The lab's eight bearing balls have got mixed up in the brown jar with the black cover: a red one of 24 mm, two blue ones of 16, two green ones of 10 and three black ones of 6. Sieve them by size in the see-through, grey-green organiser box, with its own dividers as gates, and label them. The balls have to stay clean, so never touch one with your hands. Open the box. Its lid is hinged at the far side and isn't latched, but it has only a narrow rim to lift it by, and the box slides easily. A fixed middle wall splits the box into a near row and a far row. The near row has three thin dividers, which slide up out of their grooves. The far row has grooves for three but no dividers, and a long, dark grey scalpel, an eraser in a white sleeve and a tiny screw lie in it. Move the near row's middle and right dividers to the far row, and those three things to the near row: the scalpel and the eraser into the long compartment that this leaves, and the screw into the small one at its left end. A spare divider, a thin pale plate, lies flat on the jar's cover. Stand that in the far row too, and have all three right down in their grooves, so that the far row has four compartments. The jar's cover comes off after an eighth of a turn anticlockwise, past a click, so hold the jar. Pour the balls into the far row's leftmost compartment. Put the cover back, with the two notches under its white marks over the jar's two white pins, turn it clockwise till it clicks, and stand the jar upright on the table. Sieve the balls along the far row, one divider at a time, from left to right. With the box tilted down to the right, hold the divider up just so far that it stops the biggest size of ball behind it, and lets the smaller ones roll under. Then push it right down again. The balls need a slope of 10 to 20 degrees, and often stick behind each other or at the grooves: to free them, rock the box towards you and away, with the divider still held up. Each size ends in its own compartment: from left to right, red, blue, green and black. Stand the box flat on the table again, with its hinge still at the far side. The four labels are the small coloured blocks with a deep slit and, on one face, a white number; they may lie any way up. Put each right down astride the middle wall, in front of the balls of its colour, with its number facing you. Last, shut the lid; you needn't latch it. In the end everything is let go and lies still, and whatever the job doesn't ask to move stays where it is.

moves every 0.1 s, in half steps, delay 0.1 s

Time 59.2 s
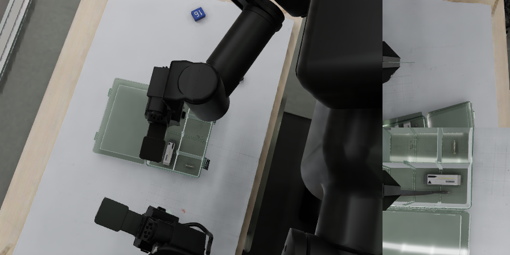C577 R485764316499600500402499522000e547687361 L475741255465593514537500593001e517655174

R506522502
R500532503
R502530501
R501518498
R500516500
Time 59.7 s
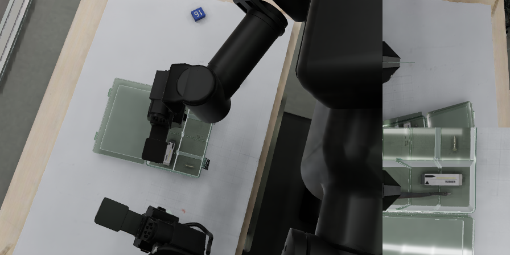C577 R486769316499600500403499523000e548688359 L475741255465593514537500593001e517655174

R500516500
R502516501e492496501
R500514500e490496503
R495508506
R499508504
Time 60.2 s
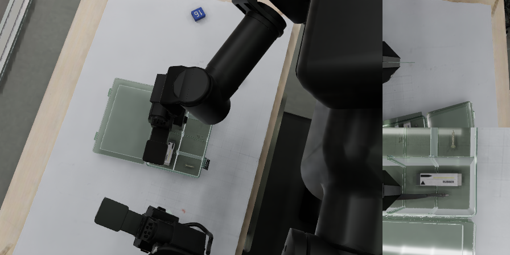C577 R486773316499600500403499523000e548688358 L475741255465593514537500593001e517655174

R499510502
R500508500
hold
hold
hold
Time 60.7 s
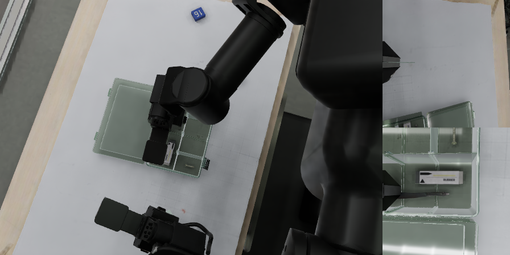C577 R486775316499600500403499523000e548688358 L475741255465593514537500593001e517655174

R506502502
R509502505
R512502507500502500500
R515504509501504498500
R515504509
R517502511501504498500
R519502512
